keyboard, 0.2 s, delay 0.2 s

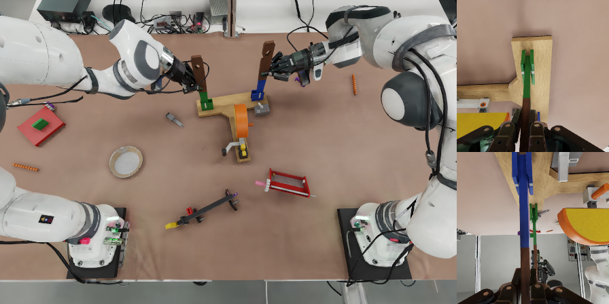R 136 732 614, -95 26 -16, 17 0 -99, 10. L -125 749 560, 53 84 8, -15 0 99, 11. Camera 934, -1 94 35, 100 1 0

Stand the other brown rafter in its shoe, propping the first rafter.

R> f1 x10 L> x10
